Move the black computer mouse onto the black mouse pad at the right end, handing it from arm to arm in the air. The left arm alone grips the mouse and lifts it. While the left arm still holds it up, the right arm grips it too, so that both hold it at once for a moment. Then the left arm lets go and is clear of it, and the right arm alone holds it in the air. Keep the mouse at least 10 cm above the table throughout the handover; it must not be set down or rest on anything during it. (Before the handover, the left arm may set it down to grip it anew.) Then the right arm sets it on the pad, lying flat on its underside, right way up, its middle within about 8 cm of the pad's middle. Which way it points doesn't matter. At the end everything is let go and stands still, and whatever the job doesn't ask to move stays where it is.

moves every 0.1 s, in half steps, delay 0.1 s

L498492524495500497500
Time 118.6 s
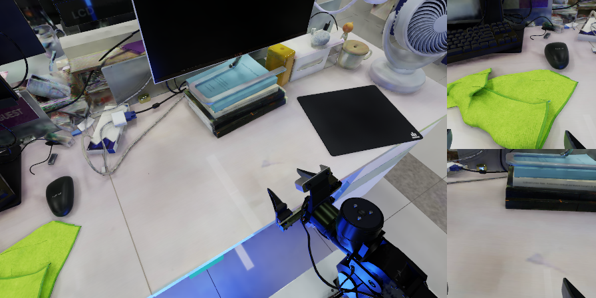C554 R535630321448521583584495554088 L405626249452525584588506548088

L496484548489500494500
L490468563491498495500
L487460566495496497500
L489470567494498494500
L491476566492498493500
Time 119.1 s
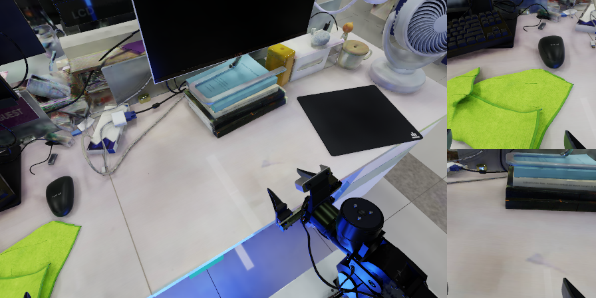C554 R535630321448521583584495554088 L404624262455539581589507546088

L491482566490498492500
L491484566489498494500
L491490566489498494500
L491496566488498493500
L492504564486498492500
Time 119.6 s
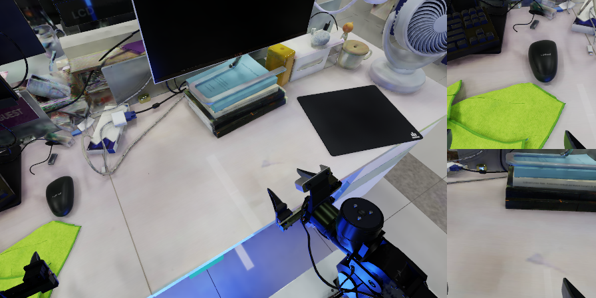C554 R535630321448521583584495554088 L403622278459550576589506544088

L492508564486498492500
L493512562486498492500
L494516561486498492500
L493520558486498492500
L493522558486498492500
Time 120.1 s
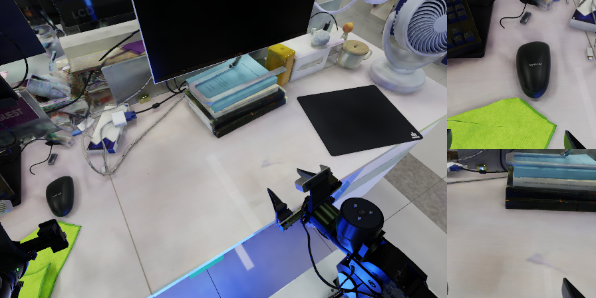C554 R535630321448521583584495554088 L402626293463561570590505544088

L495524554488498493500
L498522545491500495500
L499518536493500496500
L500508521
L502506517496500498500
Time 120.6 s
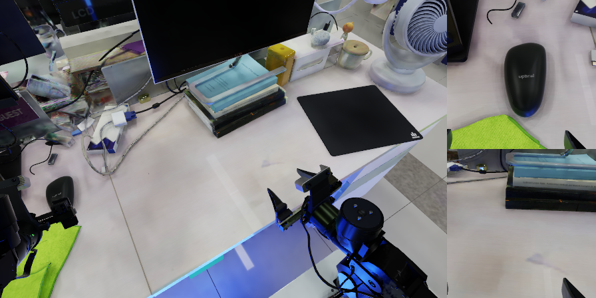C554 R535630321448521583584495554088 L401631303465568565590505543088

L499508518495500497500
L499510518
L501508514
L499508513496500498500
L500504516
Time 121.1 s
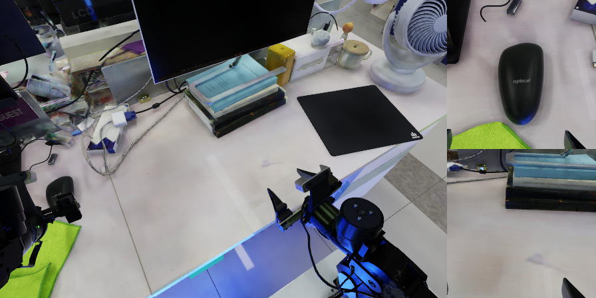C554 R535630321448521583584495554088 L400634306466570562590505543088

L501506514496500498500
L501504510
L502502505
hold
L501496503
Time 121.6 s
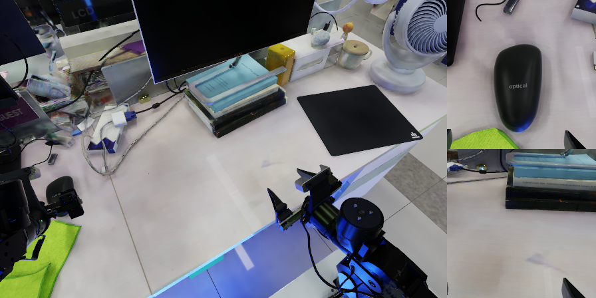C554 R535630321448521583584495554088 L400635308467572561590505543088

L501496503
L502496501
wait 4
L492516519
L484534537500502500500
L480546541
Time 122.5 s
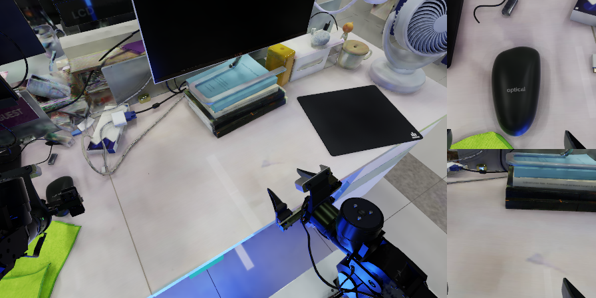C554 R535630321448521583584495554088 L400638311467572561590505543088

L482542533
L485530528
L492516519
L493514512
L493514512
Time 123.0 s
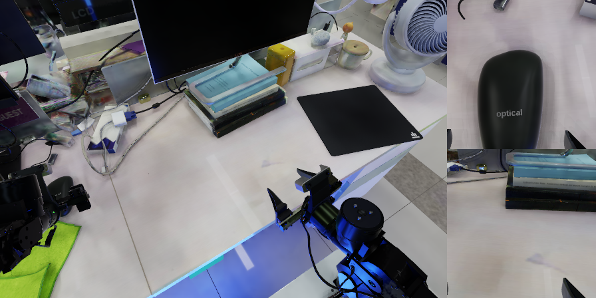C554 R535630321448521583584495554088 L397645316468572561590505542088

L493518512
L494514511
L494512511
L492512510
L493512508
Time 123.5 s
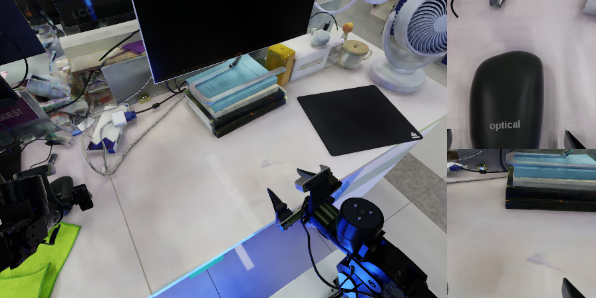C554 R535630321448521583584495554088 L397649318468572561590505542088

L494510506
L497504505502502501460
L495500504502502501460
L496500503502502501460
L496500503502502501460
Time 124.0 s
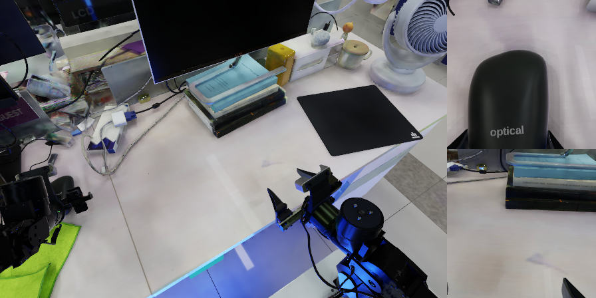C554 R535630321448521583584495554088 L396650319468572561591505542059

L496500503502500501460
L499500502502500501460
hold
hold
hold
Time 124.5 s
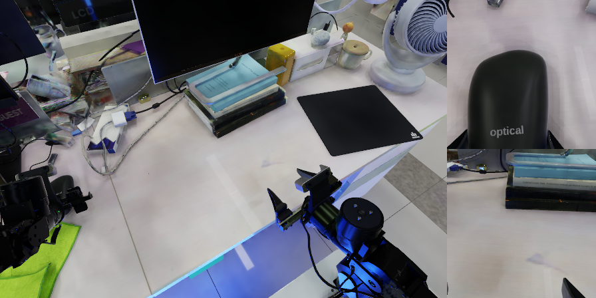C554 R535630321448521583584495554088 L396650319468572562591504542059

hold
L502474496500502500490
L506448494500504500490
L515430494500512500490
L521420500503516499490
